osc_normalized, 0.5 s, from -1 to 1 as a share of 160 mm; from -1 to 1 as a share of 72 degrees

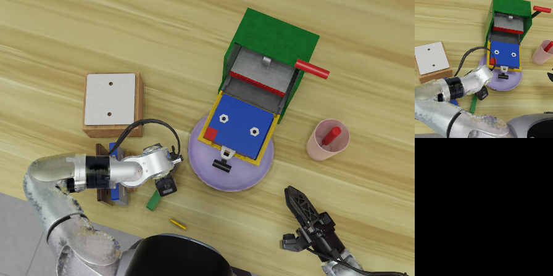R 226 -131 182, 63 77 0, 0 0 -100, 28. L 234 151 42, 20 17 -96, 63 -77 0, 22. Camera 73 -18 978, 25 8 -97, 31 -95 0

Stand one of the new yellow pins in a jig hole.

[0.000, 0.000, 0.000, 0.000, 0.000, 0.000, 0.29, 0.021, 0.021, -0.120, 0.000, 0.000, 0.001, 0.48]
